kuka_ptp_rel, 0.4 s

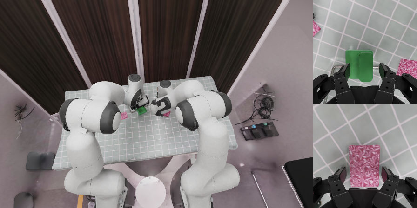R joints 9 29 8 -126 -9 154 92, 523 -78 17, 0 0 -100, -92 39 0, 66. L joints -5 21 -11 -128 7 147 84, 524 95 76, 0 1 -100, -48 87 1, 55. Camera -119 -16 1193, 51 -1 -86, -2 -100 0

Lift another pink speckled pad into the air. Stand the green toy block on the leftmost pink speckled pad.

R: GRIP(66.0)
L: PTP_REL {A1 -0.11, A2 0.80, A3 0.19, A4 0.19, A5 0.26, A6 0.58, A7 -0.15}
L: GRIP(54.8)
